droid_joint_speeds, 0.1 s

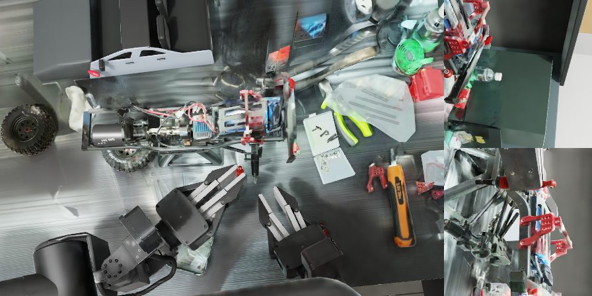R joints 41 -31 34 -121 -6 -8 -22, 229 -66 100, 89 36 -30, 35 -93 -7, 21. L joints -28 56 -95 -116 31 -29 22, 261 -11 173, 57 -82 -6, -81 -57 13, 11. Camera 144 -24 852, 24 4 -97, -10 -99 -7

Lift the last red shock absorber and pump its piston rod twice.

[0.21, -0.16, -0.10, -0.30, -0.14, 0.33, -0.07, 0.70, 0.01, 0.14, -0.05, -0.23, 0.07, 0.19, 0.12, 1.00]
